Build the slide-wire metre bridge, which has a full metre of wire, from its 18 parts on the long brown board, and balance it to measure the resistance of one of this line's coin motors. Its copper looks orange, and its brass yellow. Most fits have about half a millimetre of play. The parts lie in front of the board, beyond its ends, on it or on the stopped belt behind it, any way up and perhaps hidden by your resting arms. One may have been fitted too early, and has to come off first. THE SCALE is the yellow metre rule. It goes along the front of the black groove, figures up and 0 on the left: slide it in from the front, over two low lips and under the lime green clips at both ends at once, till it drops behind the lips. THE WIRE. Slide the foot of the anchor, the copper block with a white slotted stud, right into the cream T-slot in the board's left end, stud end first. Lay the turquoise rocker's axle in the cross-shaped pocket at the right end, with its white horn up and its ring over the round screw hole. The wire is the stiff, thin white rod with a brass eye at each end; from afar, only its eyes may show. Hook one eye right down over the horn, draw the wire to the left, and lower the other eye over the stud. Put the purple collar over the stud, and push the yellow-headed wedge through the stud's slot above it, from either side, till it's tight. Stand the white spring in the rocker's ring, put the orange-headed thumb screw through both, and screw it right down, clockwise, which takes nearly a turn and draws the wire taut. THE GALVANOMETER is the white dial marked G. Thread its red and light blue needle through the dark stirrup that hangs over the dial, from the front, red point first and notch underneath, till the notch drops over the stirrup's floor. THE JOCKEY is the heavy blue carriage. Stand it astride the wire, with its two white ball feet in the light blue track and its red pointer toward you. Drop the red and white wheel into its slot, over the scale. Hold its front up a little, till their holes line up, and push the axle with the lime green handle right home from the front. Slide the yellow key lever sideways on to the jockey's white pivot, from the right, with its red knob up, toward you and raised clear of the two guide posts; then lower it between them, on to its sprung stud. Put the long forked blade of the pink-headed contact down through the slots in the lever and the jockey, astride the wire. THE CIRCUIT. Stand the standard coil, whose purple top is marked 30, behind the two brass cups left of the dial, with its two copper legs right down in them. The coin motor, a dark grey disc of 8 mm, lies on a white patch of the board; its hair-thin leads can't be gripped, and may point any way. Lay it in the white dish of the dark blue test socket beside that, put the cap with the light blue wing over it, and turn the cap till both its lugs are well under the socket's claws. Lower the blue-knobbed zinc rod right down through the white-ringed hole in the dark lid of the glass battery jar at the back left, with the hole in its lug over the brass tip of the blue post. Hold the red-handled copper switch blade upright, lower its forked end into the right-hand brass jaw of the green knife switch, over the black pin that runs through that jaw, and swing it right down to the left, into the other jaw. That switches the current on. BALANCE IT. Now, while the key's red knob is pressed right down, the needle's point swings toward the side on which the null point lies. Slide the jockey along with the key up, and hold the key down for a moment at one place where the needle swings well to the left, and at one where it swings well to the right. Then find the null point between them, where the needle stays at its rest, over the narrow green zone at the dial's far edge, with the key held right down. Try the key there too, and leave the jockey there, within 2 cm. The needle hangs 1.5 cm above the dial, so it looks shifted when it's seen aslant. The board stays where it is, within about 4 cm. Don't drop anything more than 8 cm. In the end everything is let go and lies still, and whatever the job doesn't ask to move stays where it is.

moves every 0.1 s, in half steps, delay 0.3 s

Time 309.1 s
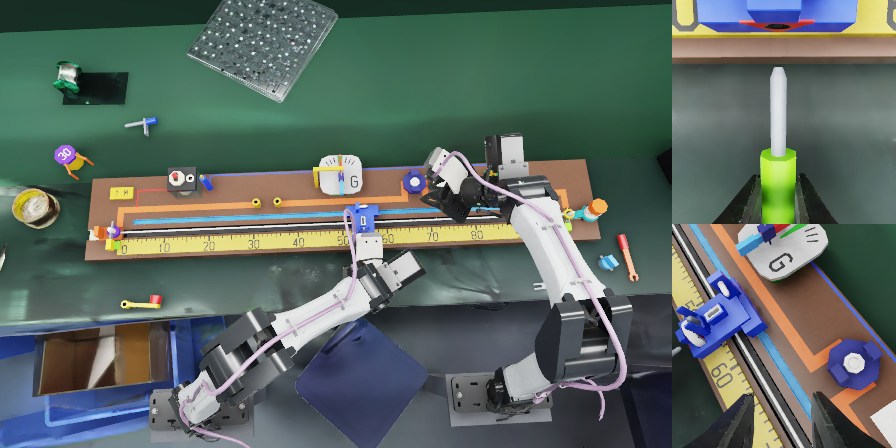C575 R547735332436573523549516586027 L517764294501595532600498503013

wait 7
L498502501
L498502505
L499502509
L500500511
L501500508
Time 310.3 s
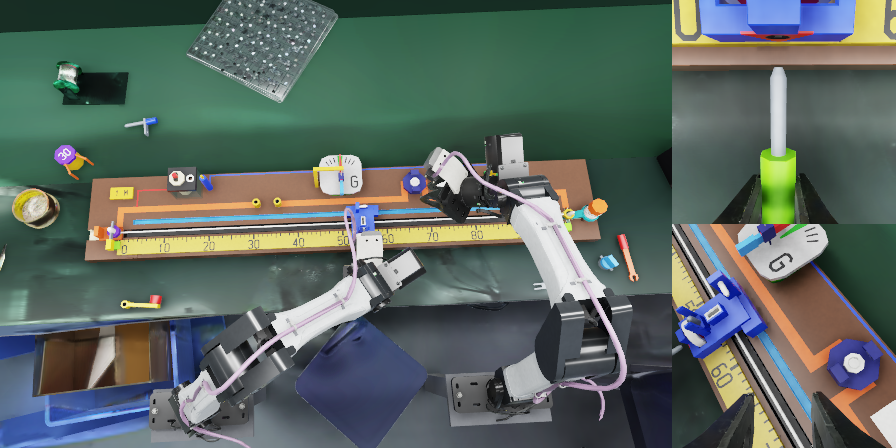C575 R547735332436573523549516586027 L517764295500594533600499503013

hold
hold
L503500497
L503500497
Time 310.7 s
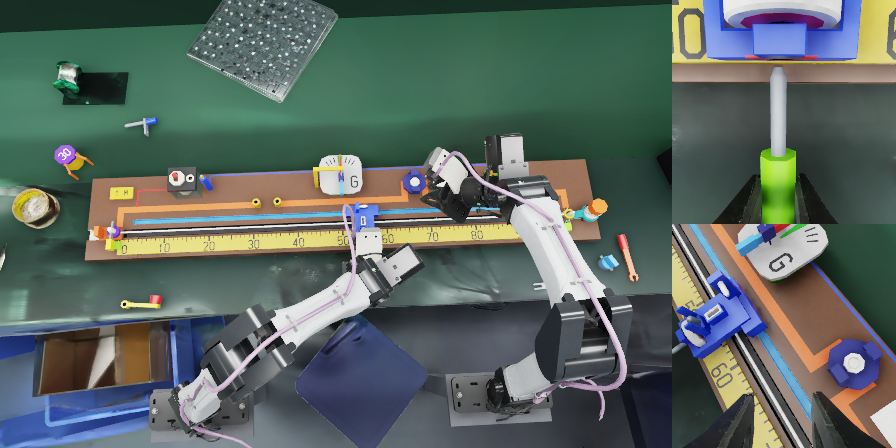C575 R547735332436573523549516586027 L517764297500594533600499504013

L503500497
L503502497
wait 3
L503498503
L504496509
L504496514
L501496517
L495498513
L495498513
